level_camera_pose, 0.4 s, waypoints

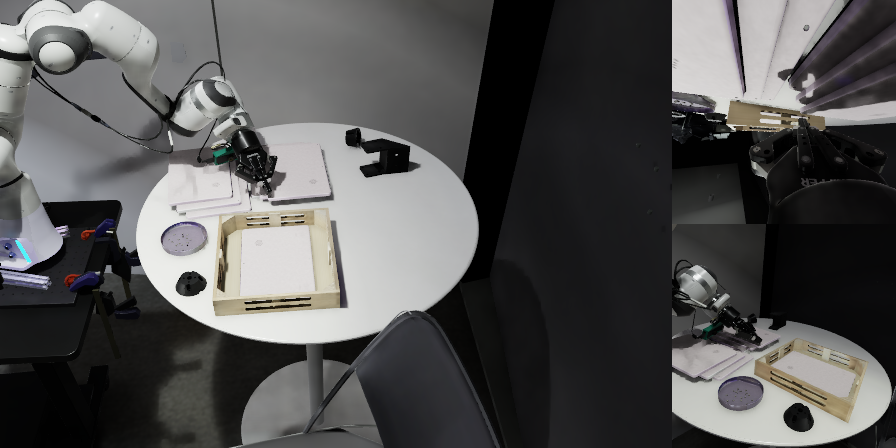R -186 952 1265, 44 54 -71, 85 1 53, 2. Camera 1006, 0 65 76, 100 0 0
R453738566544554429585501553002

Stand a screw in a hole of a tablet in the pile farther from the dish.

R455739567544555429585500553000
